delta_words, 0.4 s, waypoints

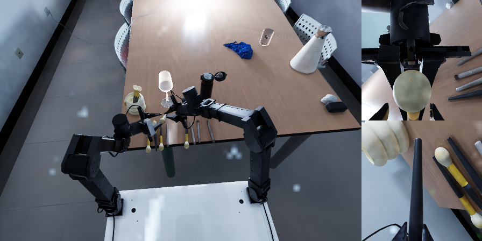R -81 747 554, -80 57 20, 37 72 -58, 12. L -106 720 511, 89 4 44, 27 75 -60, 37. Camera 881, -1 82 57, 100 2 0

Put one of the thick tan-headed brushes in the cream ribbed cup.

R left 1 up 3 tipleft 1 close 12 L right 12 down 3 away 6 tipaway 1 cw 1 open 1
